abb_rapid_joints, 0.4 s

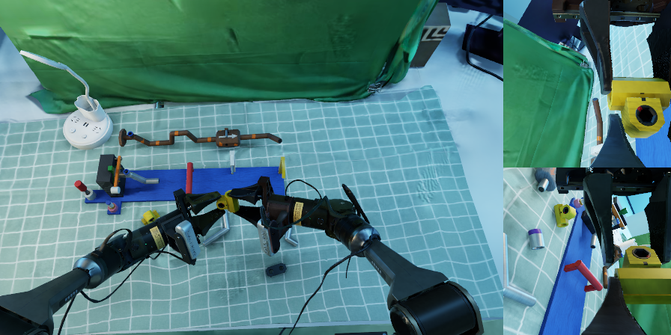R joints 20 94 -46 -76 -54 -19, 313 -16 177, 30 91 -30, 50 12 86, 44. L joints -24 90 -34 49 -53 33, 310 30 169, 49 -85 -16, -51 -13 -85, 40. Camera 48 -27 902, 43 -3 -90, -3 -100 2
T_ROB_R: MoveAbsJ [20.4,94.1,-46.1,-75.6,-54.2,-18.6], vmax, fine, tool0;
T_ROB_R: g_MoveTo 43.9;
T_ROB_L: MoveAbsJ [-24.4,90.0,-33.6,49.4,-53.0,33.3], vmax, fine, tool0;
T_ROB_L: g_MoveTo 40.1;

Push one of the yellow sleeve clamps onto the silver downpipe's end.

T_ROB_R: g_MoveTo 31.0;
T_ROB_L: MoveAbsJ [-25.5,90.8,-34.5,47.4,-52.4,34.9], vmax, fine, tool0;
T_ROB_L: g_MoveTo 32.9;
